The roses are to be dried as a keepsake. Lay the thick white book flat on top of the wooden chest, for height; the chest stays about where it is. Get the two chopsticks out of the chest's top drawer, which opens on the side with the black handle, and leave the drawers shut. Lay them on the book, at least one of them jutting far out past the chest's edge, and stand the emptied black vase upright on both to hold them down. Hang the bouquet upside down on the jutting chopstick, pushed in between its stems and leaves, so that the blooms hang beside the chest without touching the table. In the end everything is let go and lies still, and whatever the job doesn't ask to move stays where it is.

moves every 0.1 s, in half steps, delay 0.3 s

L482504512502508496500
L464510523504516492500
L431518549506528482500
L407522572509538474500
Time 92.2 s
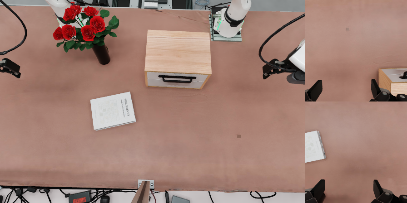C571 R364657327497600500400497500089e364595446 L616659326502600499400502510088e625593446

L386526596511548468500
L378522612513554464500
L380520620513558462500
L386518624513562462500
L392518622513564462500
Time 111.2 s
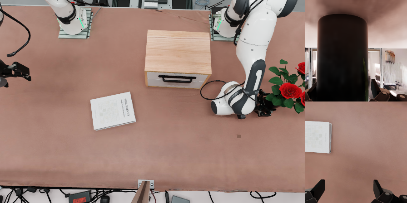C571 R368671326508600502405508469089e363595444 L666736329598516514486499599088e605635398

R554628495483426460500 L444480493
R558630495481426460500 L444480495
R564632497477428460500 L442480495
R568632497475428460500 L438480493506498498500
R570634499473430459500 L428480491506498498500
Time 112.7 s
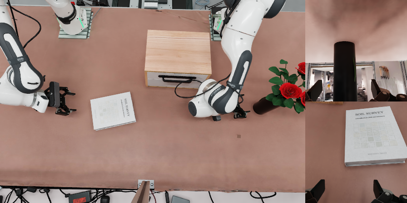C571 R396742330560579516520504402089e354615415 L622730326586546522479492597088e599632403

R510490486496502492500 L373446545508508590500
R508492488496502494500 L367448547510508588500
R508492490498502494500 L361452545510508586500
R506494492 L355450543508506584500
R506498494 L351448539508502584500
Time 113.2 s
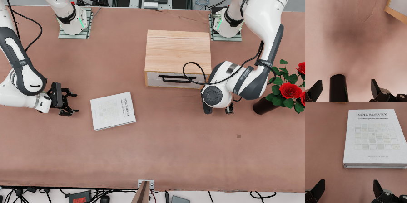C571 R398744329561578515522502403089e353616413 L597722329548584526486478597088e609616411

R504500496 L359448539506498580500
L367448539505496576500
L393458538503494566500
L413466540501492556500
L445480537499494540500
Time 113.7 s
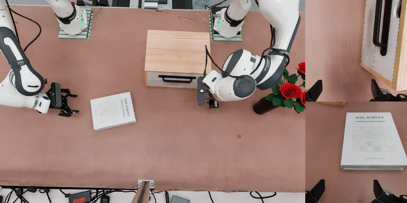C571 R398743328563577514522500402089e353617413 L563713334488594531500468595088e617609416

L467488537497496528500
L489490532496500516500
L499488530496504508500
L505486526496506502500
L504484524496506500500
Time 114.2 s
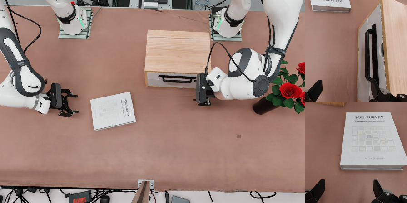C571 R399743328563577514522500402089e353617413 L550711336460587531502467595088e620608418

L504484524496506500500
L504486524496504500500
L506488522
L506490516
L506494510
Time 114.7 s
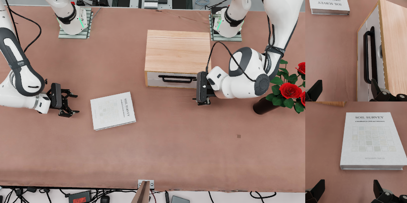C571 R399743328563577514522500402089e353617413 L549711337459586531503468595088e621607419

L502498502
L498502498
L496504494
L496504494
L496504494
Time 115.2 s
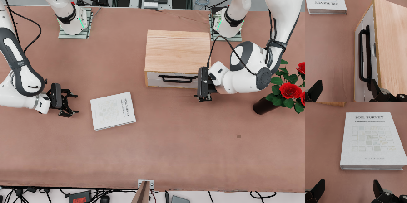C571 R399743328563577514522500402089e353617413 L551709340459587529504470595088e621604422

L496504494
L496504494
L496504494
L496504494
L496504494
L496502494
L496502494
L496500496
L498498498
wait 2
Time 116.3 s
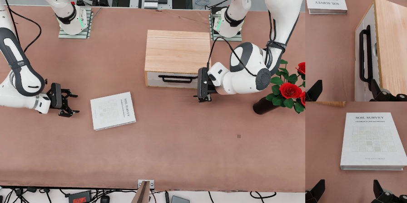C571 R399743328563577514522500402089e353617413 L551710339459586530504469595088e621604422

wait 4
R506516504 L494518508
R514530506 L486536514
R522548508 L478556520
R528564507 L474570523
R530576505 L474570523
R532580503 L478564520498500500500
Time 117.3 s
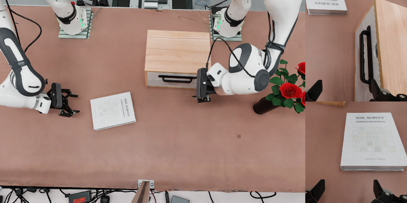C571 R400744329563576515522501403089e353618412 L549712340459586530505469595088e621606420

R532576501 L482552516
R532572501 L486542514
R534552499 L488538512
R534536497496504498500 L488536512
R534520495496504498500 L486536514
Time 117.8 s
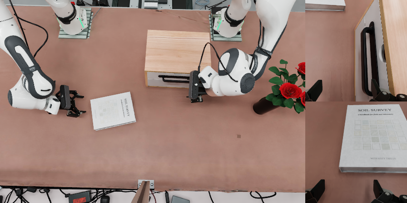C571 R405755331562577516523502403089e354622408 L544723344459586531505468595088e619608417

R534512497496504498500 L486536514
R534510499 L490528510
R532512501 L496518508
R524514502 L500510506
R514514502 L502506506
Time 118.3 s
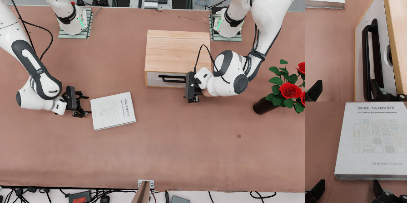C571 R410758331563576516523502403089e355624406 L542728345459586531505468595088e618609416

R510512502 L502506504
R510512502 L502506506
R510512502 L502504506
R510512502 L502502506
R510512502 L502502506
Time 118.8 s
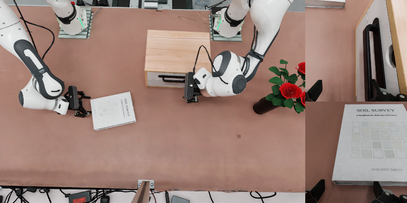C571 R412758331563576515523501403089e356624406 L541730345459586530505469595088e618610415

R508508502 L502502506
R508506502 L502502506
R508502502 L504500506
R506502502 L504500508
R506500502 L504500508
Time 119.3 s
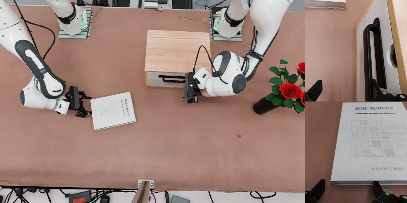C571 R412760331562577513521500402089e356625406 L541730345458586530505469595088e618610415

R506500502 L504500508
R506500502 L504500508
R504500502 L504500508
L502500508
L502500508
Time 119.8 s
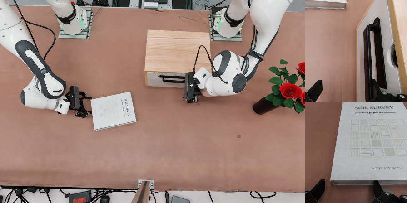C571 R413760331563577514521500402089e356625406 L541730345458586529504470595088e618610415

L502500508
L502500508
R500488500 L502500496
R500478500 L502500484
R500468502 L501500464
R500456502 L499500446500502498500
R498442504 L498498418496502498500
R494428508 L496496388492502498500
R492412514 L495496364488502500500
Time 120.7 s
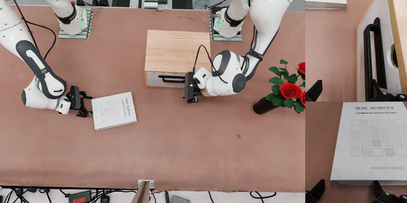C571 R414760332563576514521500402089e356624406 L541730345458586529504470595088e618610415

R488402522 L495496352488500500500
R485396530 L495498348488500500500
R483394534 L495500348486500498500
R481392536500504510500 L497500348486500498500
R479390534498504516500 L497500348486500496500
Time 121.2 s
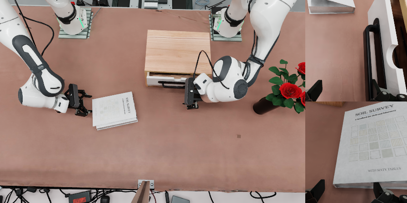C571 R415750332564575514523499403089e357619410 L540729333458587525506474597088e617615410

R481386528498504522500 L497500350486498496500
R483386528497504530500 L497500350486498496500
R487392528495504536500 L499502360488496496500
R493398530495502542500 L499502370490496496500
R509414534495502542500 L502504384492496496500
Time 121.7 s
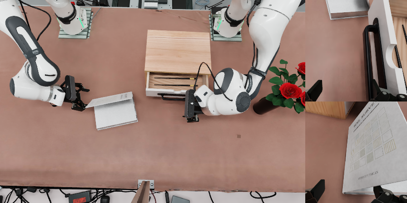C571 R417733335561578513522499403089e360609420 L539728315458588520507482598088e615624403

R523426534493502540500 L502504394494494496500
R539446533495502534500 L502506402496494496500
R541462527493504530500 L504506408496494496500
R540478519492506524500 L504506422496492494500
R538486513492506520500 L507508434496492494500
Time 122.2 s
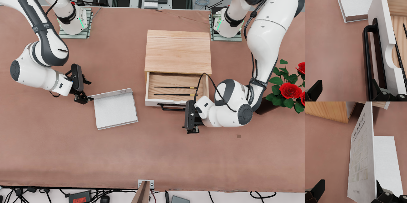C571 R425720339548587512523500403089e366602431 L538728303457589518509485598088e613633397

R532490509494506516500 L507508446496492494500
R526490505494506514500 L509508454496492494500
R504490496494506514500 L519488456498492492500
R484492488494506514500 L529470455498492492500
R472492483494506512500 L539444455496494494500
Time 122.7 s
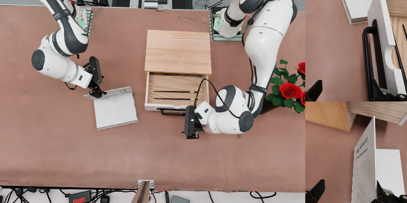C571 R440717345542590512524502403089e371600434 L537727298456588517509485598088e611640394

R466492479492506512500 L549424453496494496500
R466492479492506510500 L559402465496494494500
R466492481494506510500 L566388479496496492500
R470492485494504510500 L555390537496498484500
R476490490496504506500 L538398589496500476500
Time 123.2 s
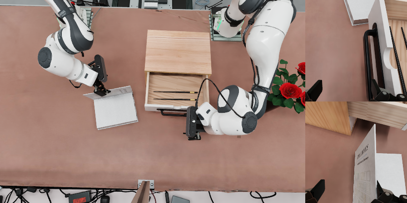C571 R443717346540591511524502403089e372600434 L539722295457589517508485599088e611639395

R486490496 L527426642489500468500
R494492500 L523448672483500462500
R496496504 L527464673477498464500
R498500508 L533472667473496469500
R498504508 L541476631475496474500
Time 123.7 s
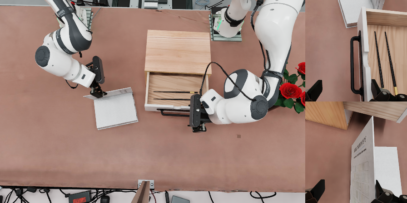C571 R440716343537592508521500402089e372600435 L540706305463592515508487599088e613625403

R500504506 L544476595480494480500
R500504504 L541480547484494486500
R502502502 L532482511488494492500
L524484488492496494500
L518484478494496496500
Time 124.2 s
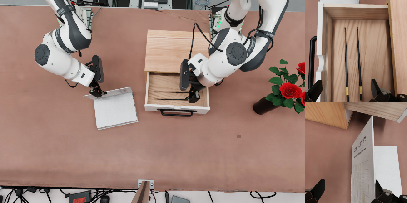C571 R439716344537593508521500402089e372599436 L540703333477597506508496600088e614602427

L513484474494496496500
L513482474494496498500
L512482476494496498500
L508484482
L502488490
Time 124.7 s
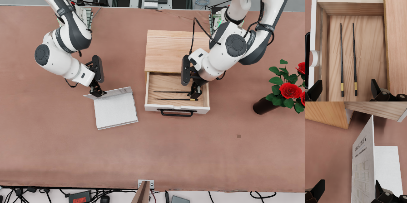C571 R439716344537593508521500402089e372599436 L542703336479598504507498600088e614600432

L498492498
L498498502
L498500504
L498502506
L498502506
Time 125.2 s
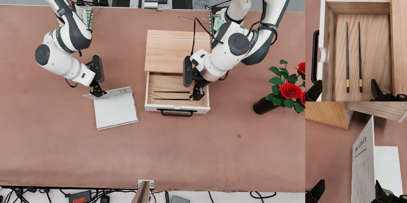C571 R439716344537593508521500402089e372599436 L544701333479598500505501600088e615599432

L498502506
L500502504
L500502504
L502502504
L502502504
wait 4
R500498498500500500460
R500498498500500500460
R502498498500500500460
R502500500500500500460
R502500500500498500460
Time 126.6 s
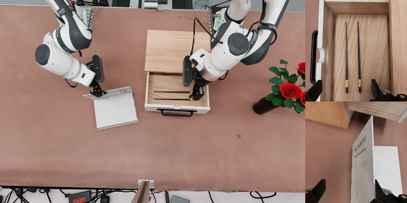C571 R439716344537593508521500402069e372599436 L544701333479598501505500600088e615599432

R500500500500500500460
R500500500500500500473
R500500500500500500489
hold
hold
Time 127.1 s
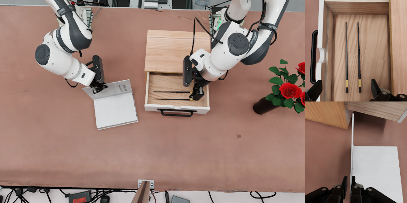C571 R439716344537593508521500402004e372599436 L544701333479598501505500600088e615599432

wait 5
R500476500
R500454500
R500422500
R500392500
R500372500
R500364504
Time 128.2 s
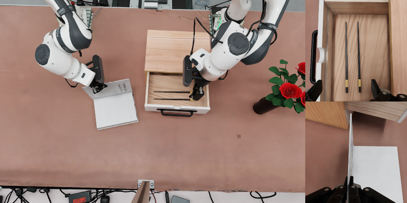C571 R439716344537593508521500402004e372599437 L544701333479598501505500600088e615599432

R498372508
R498382510
R496392510
R496398508
R496400506
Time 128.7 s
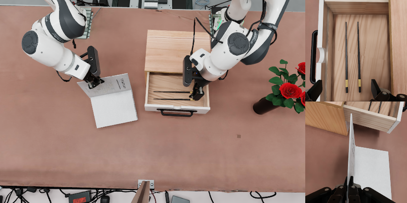C571 R440696343537593507522498402004e372596444 L544701333479598501505500600088e615599432

R496400502
R496394502
R494386502
R496366510502504500496
R496348518500506502496
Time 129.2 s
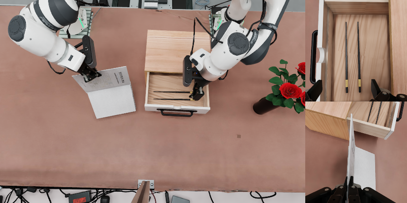C571 R440683344537593508522499402004e372594448 L544701333479598501505500600088e615599432

R501330526498508500496
R503320528494510500496
R507322534492512498496
R509326542492514498496
R515334550496514498496
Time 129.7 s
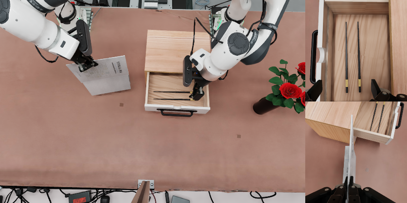C571 R441666349536593511521503402004e372593453 L544701333479598501505500600088e615599432

R521338560498514496496
R535344563498514496496
R545348565498514494496
R563354567498516492496
R573360567498516490496
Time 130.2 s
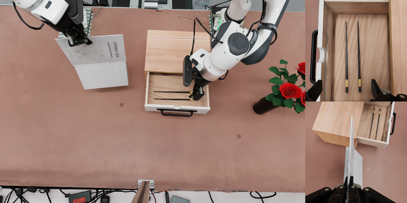C571 R442639359534594506514501401004e372591463 L544701333479598501505500600088e615599432

R587374568496514490496
R595388570496514490496
R603404574498514490496
R608418576498512492496
R610430576500512492496
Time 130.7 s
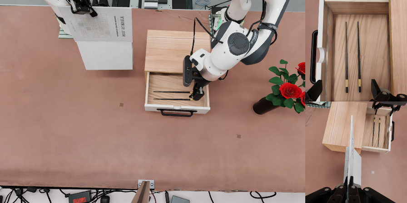C571 R452622371534594503506501400004e373591469 L544701333479598501505500600088e615599432

R611438572498512492496
R613446560496512492496
R619452548494510492496
R614458518492510492496
R612462494494510492496
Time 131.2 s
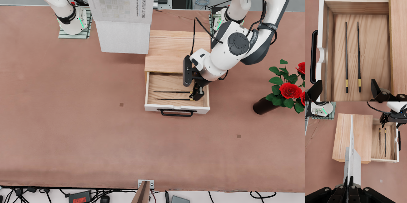C571 R472615389534594503501503400004e376591471 L544701333479598501505500600088e615599432

R597466460496506490496
R587470438498504488496
R579472426500502486496
R575472425500502486496
R575472431500502486496
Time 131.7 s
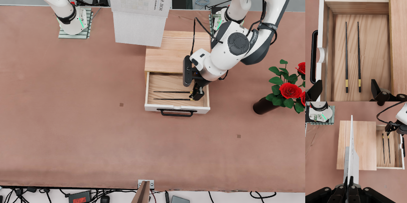C571 R489616399532595499496500400004e379592468 L544701333479598501505500600088e615599432

R577470436500504486496
R579468440500504486496
R579466444500504486496
R579466444500502486496
R577468444500502484496
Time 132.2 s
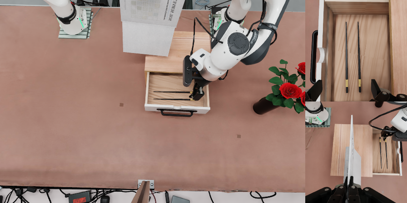C571 R498621390531595499496500400004e383595453 L544701333479598501505500600088e615599432

R571470445500502486496
R565470445500504486496
R547464453500504488496
R529460463502504488496
R517460472502504490496
